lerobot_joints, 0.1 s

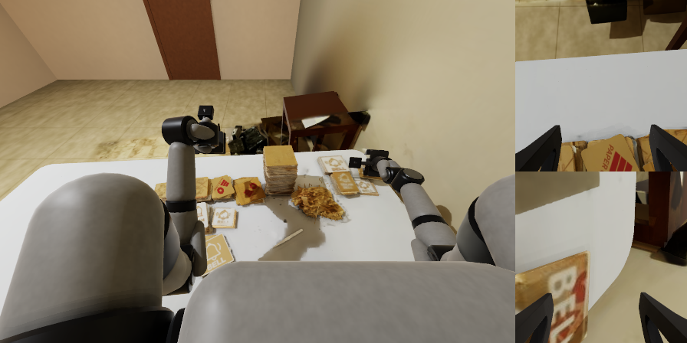R joints -6 27 11 -80 -64 -11 -32, 645 -411 36, 79 -6 -61, 60 -4 80, 59. L joints -3 7 7 -132 29 89 19, 566 215 182, 69 0 -72, 0 -100 0, 59. Torso joints 584. Base. Camera 66 59 577, 69 0 -72, 0 -100 0
{"right_j1.pos": -5.8, "right_j2.pos": 26.7, "right_j3.pos": 11.2, "right_j4.pos": -80.4, "right_j5.pos": -64.1, "right_j6.pos": -10.9, "right_j7.pos": -31.7, "right_grip.pos": 66, "left_j1.pos": -2.5, "left_j2.pos": 7.2, "left_j3.pos": 6.8, "left_j4.pos": -132.3, "left_j5.pos": 29.3, "left_j6.pos": 89.1, "left_j7.pos": 19.5, "left_grip.pos": 66, "t1.pos": 583.6, "forward.pos": 0.0, "left.pos": 0.0, "turn_left.pos": 0.0}

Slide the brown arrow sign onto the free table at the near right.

{"right_j1.pos": -9.2, "right_j2.pos": 28.7, "right_j3.pos": 11.4, "right_j4.pos": -73.4, "right_j5.pos": -63.4, "right_j6.pos": -17.3, "right_j7.pos": -28.6, "right_grip.pos": 67, "left_j1.pos": -2.5, "left_j2.pos": 7.2, "left_j3.pos": 6.8, "left_j4.pos": -132.3, "left_j5.pos": 29.3, "left_j6.pos": 89.1, "left_j7.pos": 19.5, "left_grip.pos": 67, "t1.pos": 583.6, "forward.pos": -0.2, "left.pos": -0.1, "turn_left.pos": 0.0}
